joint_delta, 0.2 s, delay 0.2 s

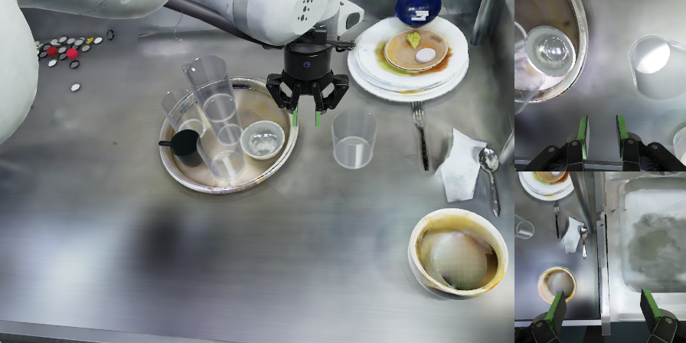R joints -3 -64 -7 -160 -3 125 -7, 346 -361 404, 49 0 -87, 1 -100 0, 87. L joints -15 16 -11 -115 7 126 -30, 523 69 165, -4 8 -100, 0 -100 -8, 35. Camera 0 -1 721, 57 21 -79, 13 -98 -17

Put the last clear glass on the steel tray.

R500500500500500500500501 L403622501624577555362500
